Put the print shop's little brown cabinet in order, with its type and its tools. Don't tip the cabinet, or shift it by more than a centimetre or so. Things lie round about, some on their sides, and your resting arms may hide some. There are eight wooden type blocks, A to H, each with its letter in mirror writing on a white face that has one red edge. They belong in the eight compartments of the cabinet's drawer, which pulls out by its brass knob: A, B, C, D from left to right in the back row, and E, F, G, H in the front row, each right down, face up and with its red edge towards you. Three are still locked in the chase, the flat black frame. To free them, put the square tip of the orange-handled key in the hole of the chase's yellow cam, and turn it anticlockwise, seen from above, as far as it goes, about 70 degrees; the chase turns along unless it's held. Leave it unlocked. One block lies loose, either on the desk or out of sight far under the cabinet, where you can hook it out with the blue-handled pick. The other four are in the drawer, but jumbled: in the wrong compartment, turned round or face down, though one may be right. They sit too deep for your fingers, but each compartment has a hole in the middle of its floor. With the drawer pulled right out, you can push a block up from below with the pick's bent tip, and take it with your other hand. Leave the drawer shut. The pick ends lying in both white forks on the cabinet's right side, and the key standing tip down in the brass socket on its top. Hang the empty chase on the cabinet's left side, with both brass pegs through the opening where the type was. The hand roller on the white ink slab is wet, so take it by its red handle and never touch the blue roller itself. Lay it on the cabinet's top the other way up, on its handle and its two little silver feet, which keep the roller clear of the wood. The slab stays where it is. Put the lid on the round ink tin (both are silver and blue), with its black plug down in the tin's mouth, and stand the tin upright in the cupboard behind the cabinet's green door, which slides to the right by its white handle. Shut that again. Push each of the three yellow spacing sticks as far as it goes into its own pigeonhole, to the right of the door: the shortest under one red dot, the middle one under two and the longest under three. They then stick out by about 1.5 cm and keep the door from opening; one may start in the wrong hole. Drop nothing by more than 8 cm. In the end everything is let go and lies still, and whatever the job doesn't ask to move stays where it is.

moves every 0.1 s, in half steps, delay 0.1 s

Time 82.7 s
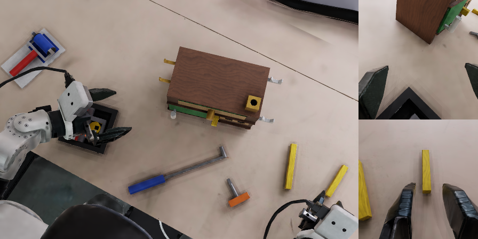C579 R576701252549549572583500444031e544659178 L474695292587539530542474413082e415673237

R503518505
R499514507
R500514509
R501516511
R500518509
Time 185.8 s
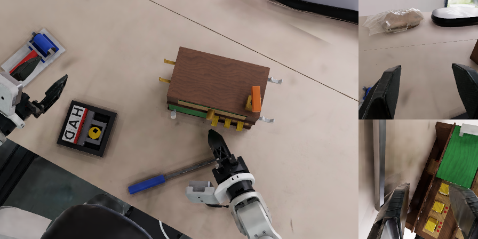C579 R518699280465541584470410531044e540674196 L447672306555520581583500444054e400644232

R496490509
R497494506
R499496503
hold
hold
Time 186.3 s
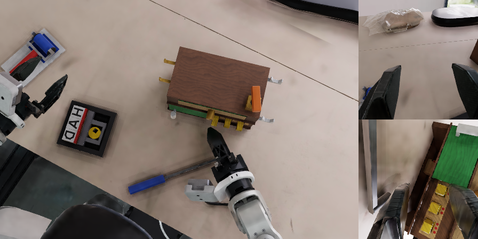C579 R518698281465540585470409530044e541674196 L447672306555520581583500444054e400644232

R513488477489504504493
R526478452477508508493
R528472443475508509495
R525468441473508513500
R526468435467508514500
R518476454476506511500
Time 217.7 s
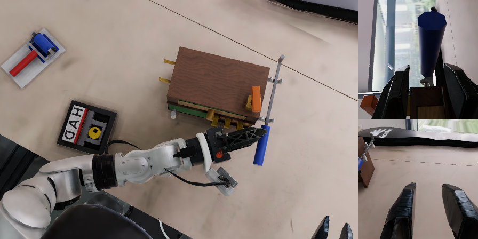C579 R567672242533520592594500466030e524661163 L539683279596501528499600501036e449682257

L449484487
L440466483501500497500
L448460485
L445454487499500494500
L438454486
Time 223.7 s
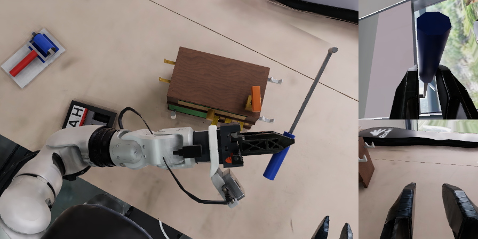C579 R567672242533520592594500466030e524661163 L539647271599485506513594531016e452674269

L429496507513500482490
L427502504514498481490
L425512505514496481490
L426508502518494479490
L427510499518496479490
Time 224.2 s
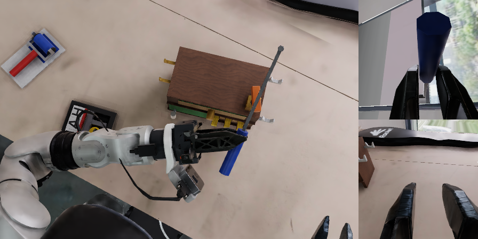C579 R567672242533520592594500466030e524661163 L524651272596473506523590538016e436675265

L429512500519496480490
L453504501514496488490
L462502501512496489490
L464504501510496490490
L462510505511496492490
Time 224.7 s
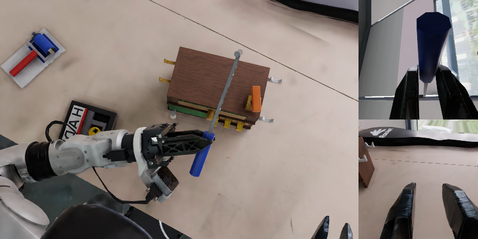C579 R567672242533520592594500466030e524661163 L513653271593463505531584545016e425674259

L468508504510496492490
L473508505507496496490
L478508505505496497490
L479508507505496497490
L481508506505496497490
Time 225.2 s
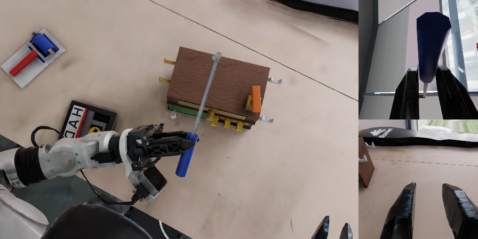C579 R567672242533520592594500466030e524661163 L508655271591459504534580549016e421673256

L480510504505496497490
L482508505505496497490
L487506505
L493504504
L496504505
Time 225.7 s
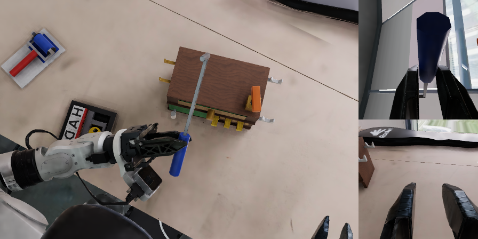C579 R567672242533520592594500466030e524661163 L505656271590457504536578551016e420673255

L496504505
L496504505
L496502505
hold
hold
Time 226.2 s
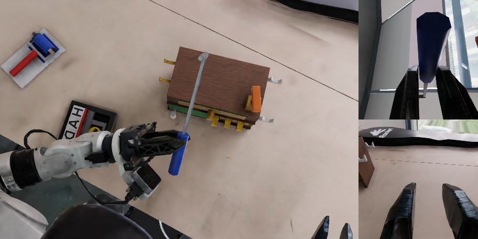C579 R567672242533520592594500466030e524661163 L505656271590457505535578552016e419672254

hold
hold
R484516520503492505500
R468532541504482511500
R456546554505478518500
R451552552504476520500
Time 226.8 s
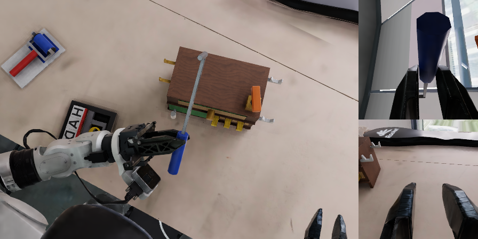C579 R564675246527520594596504472030e525663165 L505656271590457505535578552016e419672254

R446552552504476520500
R449546548503476519500
R440540544505474522500
R431536540506472524500
R439528531505478522500
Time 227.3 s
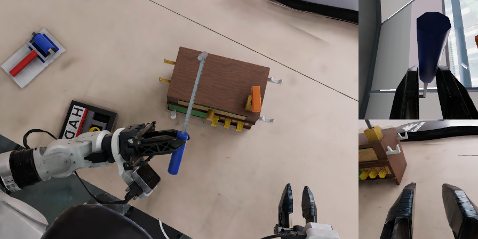C579 R552685258504518598597522492030e527670172 L505656272590457505535578552016e419672254

R433516523506478524500
R421508518511476528500
R439502513510480522500
R440490508513482527500
R437482505515482531500
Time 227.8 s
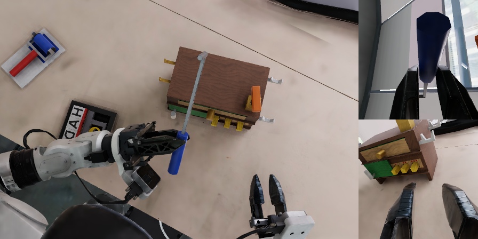C579 R540688261488512599593537506030e524673174 L505656272590457505535578552016e419672254

R427472499519482540500
R426466497520480541500
R428462494523482542500
R430460493524482544500
R433458491524484544500
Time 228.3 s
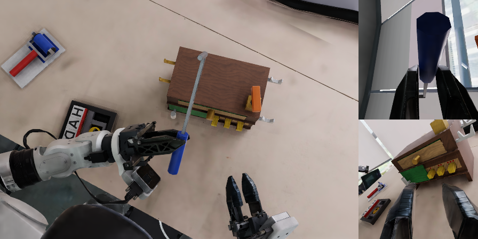C579 R527684260477497597580557521030e520674174 L505656272590457505535578552016e419672254

R436454487522484545500
R436452487524484544500
R436452487524484544500
R435452490524484544500
R435450490522484545500
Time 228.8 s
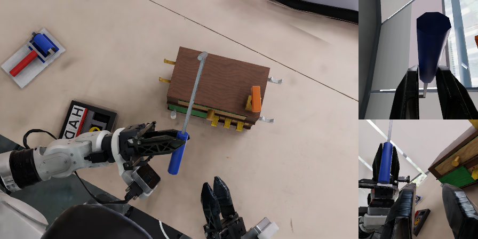C579 R515676257473475593557573537030e513675173 L505656272590457505535578552016e419672254

R435446502520484541500
R434442513519486540500
R453458514514490526500
R472474506509492516500
R485486501506494506500
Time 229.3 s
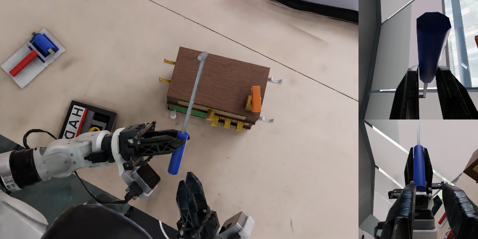C579 R505668258475459588537580548030e507676174 L505656272590457505535578552016e419672254

R487488500506496506500
R488488500505496504500
R488488500505496504500
R491492500
R494494501
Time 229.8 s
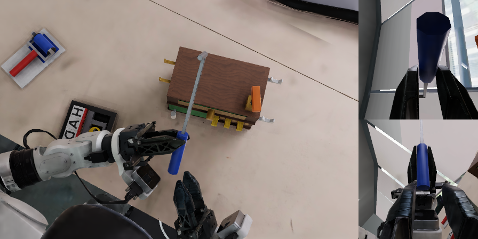C579 R504667258474457587535579550030e507676174 L505656272590457505535578552016e419672254

R498496501
hold
hold
hold
hold
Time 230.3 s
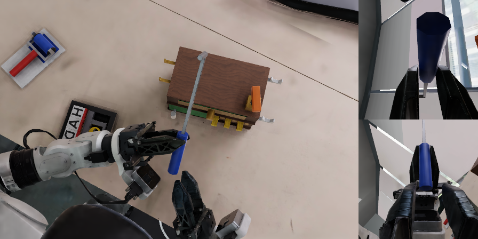C579 R504667259474456586534579551030e507677175 L505656272590457505535578552016e419672254

R496490514
R490480528
R490480531
R489488522
R491494516
R493494515
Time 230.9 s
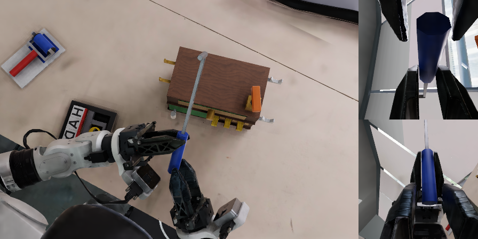C579 R502663264475456586533579551030e507679179 L505656272590457505535578552016e419672254

R493494515
R493496515
R494498510
R496500505
hold
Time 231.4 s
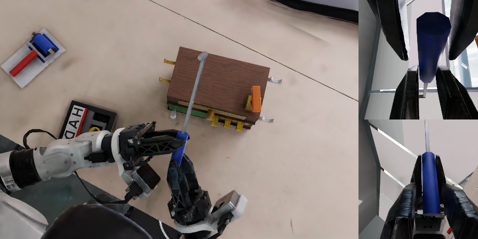C579 R502662266475455586533579551030e507680181 L505656272590457505535578552016e419672254

hold
hold
R498502501499498498470
R498502501499498498470
R498502501499498498484
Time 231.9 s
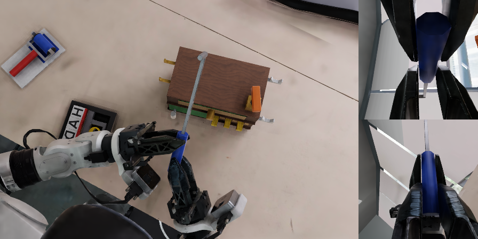C579 R501662266474456586533580551017e507680181 L505656272590457505535578552016e419672254

R499500498500498500485
R499500498500500500485
R499500498500500500485
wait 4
L502502499500500500515
L500500500500500500515
L500500500500500500513
hold
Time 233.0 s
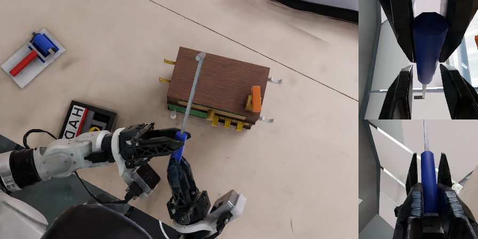C579 R501662266474456586533580551016e507680181 L505656272590457505534578552029e419672254

hold
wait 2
R516516480494496497490 L493504499
R531532460490492494490 L486506499
R541540450487492493490 L481508499
R545536448489492497490 L480508502
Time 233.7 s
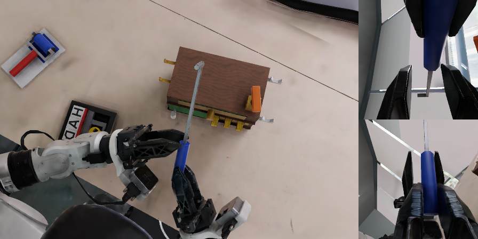C579 R504666261468462587535581548016e512677176 L503657271590457504535578551030e418671254

R548542446486492496490 L480508502
R549542448486492496490 L480508502
R551542447487494489490 L478508501
R551542447489496483490 L473510501
R548542451489496481490 L474510503
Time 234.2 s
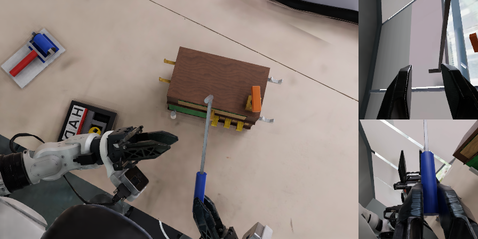C579 R512675250460471587536583543016e518671169 L499659271590457504535578552030e415669252

R546540454490496474490 L455518502
R544542455492496465490 L439528501
R535530467494498472490 L446524502
R533528473496500468490 L473508505
R533528473498498462490 L491500505
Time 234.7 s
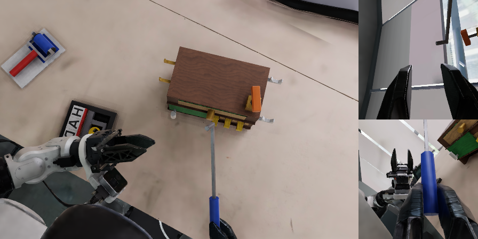C579 R518682241452484586548578541016e523665166 L490664270591458504534578552030e410665249

R532530471497498454490 L496500505
R531528474499498453490 L497500504
R529524477501498452490 L497500504
R529524482501500452490 L497500504
R529524482501500452490 L497500504
